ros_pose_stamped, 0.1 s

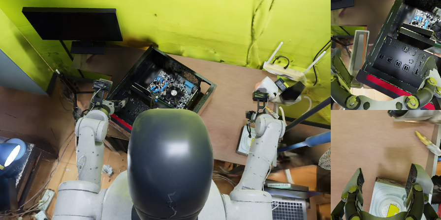R 457 -420 111, 55 -4 -83, -8 -100 0, 77. L 457 251 268, 80 -11 -59, -15 -99 -2, 121. Camera 6 -10 1352, 34 2 -94, 4 -100 -1
right_pose: {position: {x: 0.4568, y: -0.4196, z: 0.1113}, orientation: {x: 0.956, y: -0.037, z: 0.289, w: 0.011}}
right_gripper: {position: 0.0767}
left_pose: {position: {x: 0.4574, y: 0.2511, z: 0.2680}, orientation: {x: 0.890, y: -0.069, z: 0.450, w: 0.024}}
left_gripper: {position: 0.1206}

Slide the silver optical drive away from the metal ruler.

right_pose: {position: {x: 0.4452, y: -0.4606, z: 0.0815}, orientation: {x: 0.963, y: -0.045, z: 0.265, w: 0.014}}
right_gripper: {position: 0.0773}
